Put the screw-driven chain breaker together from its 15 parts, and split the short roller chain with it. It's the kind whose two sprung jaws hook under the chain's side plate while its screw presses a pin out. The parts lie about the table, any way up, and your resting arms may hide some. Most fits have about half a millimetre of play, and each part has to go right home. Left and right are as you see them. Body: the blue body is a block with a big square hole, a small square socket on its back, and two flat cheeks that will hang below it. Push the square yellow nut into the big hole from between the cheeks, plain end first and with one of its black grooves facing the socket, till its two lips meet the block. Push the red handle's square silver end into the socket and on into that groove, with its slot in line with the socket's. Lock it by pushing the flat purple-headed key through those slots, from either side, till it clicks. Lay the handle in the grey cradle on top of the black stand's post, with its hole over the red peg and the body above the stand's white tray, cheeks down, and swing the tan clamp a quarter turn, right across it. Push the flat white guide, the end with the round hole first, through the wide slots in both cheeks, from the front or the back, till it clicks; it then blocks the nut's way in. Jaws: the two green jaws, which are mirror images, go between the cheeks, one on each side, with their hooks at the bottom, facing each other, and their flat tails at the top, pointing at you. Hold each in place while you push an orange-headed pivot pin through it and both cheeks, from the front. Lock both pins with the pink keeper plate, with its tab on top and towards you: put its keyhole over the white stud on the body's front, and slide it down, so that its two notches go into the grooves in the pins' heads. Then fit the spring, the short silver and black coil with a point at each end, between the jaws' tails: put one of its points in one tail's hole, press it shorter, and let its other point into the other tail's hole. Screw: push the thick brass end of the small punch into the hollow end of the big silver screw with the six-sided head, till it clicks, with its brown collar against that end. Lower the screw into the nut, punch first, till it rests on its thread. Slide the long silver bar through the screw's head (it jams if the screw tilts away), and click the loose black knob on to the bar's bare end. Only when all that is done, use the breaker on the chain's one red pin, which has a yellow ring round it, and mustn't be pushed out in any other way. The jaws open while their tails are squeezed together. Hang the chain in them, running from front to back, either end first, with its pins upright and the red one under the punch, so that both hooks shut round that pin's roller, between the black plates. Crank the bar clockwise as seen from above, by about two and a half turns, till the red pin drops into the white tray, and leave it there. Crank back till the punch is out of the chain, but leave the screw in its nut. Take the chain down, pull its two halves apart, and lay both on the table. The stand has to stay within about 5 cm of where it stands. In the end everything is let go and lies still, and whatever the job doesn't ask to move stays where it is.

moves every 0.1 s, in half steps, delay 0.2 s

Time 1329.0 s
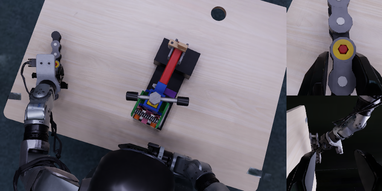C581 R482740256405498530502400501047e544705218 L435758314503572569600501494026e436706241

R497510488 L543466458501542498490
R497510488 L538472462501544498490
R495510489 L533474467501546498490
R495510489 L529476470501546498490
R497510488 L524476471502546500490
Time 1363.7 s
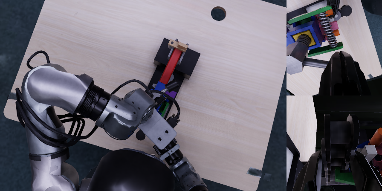C581 R501746274441497581500400497032e537708213 L496707271499600499429499430000e458646278

L486506541
L496504540
L501504543
L499504537
L499504529
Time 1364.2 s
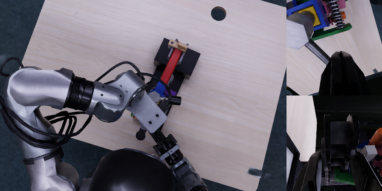C581 R501746274441497581500400497032e537708213 L492707281499600499428499431000e452646277

L499504521
L502504518
L504504516
L504504517
L504504516
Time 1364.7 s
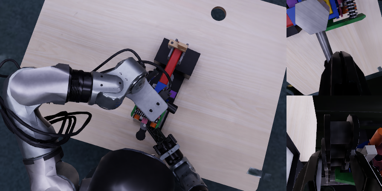C581 R501746274441497581500400497032e537708213 L492707286499600499427499431000e451646277

L503504512
L500504506
L498506500
L500506498
L500506498
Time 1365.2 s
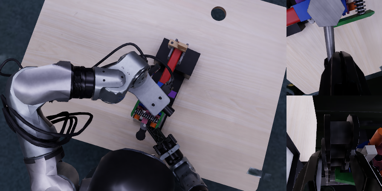C581 R501746274441497581500400497032e537708213 L493707289499600500428499431000e452647278

L498504499
L498504500
L498504500
L500504500
L498504499
L498504499
L498504499
L498504499
L498504499
L500504498
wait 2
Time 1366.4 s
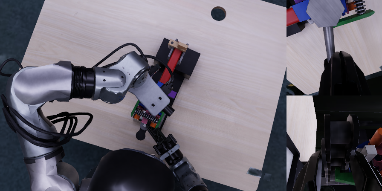C581 R501746274441497581500400497032e537708213 L493707289499600499427499431000e453647278

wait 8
L519498524
L537494546
L533494547
L542494537
L559496528
L551496522
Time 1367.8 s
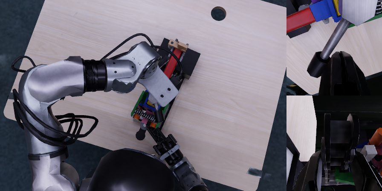C581 R501746274441497581500400497031e537708213 L498708294498600499427498432000e459649279

L550492512503496497500
L561494495
L551496491
L543494481501492496500
L545496464500494498500
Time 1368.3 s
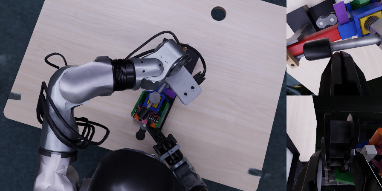C581 R501746274441497581500400497031e537708213 L511708295497600500425498434000e470651279

L539496465
L527494460
L521494445501494496500
L518496448
L500498442
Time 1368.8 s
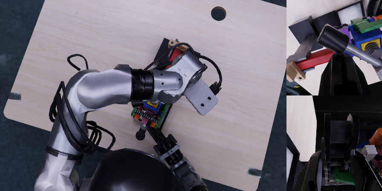C581 R501746274441497581500400497031e537708213 L519708287498600500427499432000e477651277

L488500437
L488498445
L473498451
L458500449
L463500458
